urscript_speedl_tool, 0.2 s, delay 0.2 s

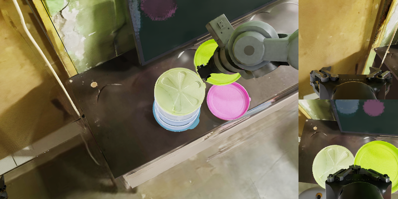R 141 842 427, -19 94 29, 83 0 55, 2. L -419 865 141, -16 58 80, 98 0 19, 102. Camera 1093, 0 92 38, 100 0 0

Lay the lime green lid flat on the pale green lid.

speedl(in_tool([-0.005, -0.149, -0.001, 0.08, 0.02, -0.21]), a=5) # right
rq_move(255) # right
speedl(in_tool([0.000, 0.000, 0.000, 0.00, 0.00, 0.00]), a=5) # left
rq_move(0) # left
